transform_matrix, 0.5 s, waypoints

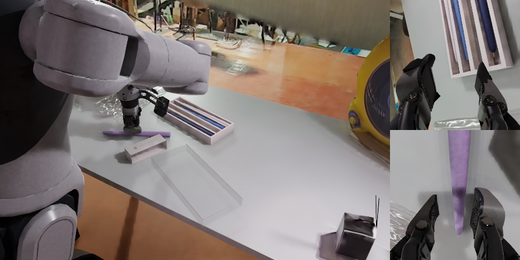R 357 92 33, 15 9 -98, -84 -52 -18, 40. L 531 124 112, 24 -82 -53, -68 25 -69, 44. Camera -254 -623 665, 66 49 -57, 60 -80 0
right matrix: 0.528 -0.836 0.151 0.357 -0.849 -0.520 0.092 0.092 0.001 -0.176 -0.984 0.033; gripper: 0.040
left matrix: -0.694 -0.680 0.238 0.531 -0.522 0.246 -0.817 0.124 0.496 -0.691 -0.526 0.112; gripper: 0.044

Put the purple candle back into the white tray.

right matrix: 0.533 -0.834 0.146 0.353 -0.846 -0.525 0.088 0.093 0.003 -0.170 -0.985 0.014; gripper: 0.000
left matrix: -0.693 -0.680 0.239 0.531 -0.524 0.247 -0.815 0.124 0.495 -0.691 -0.527 0.112
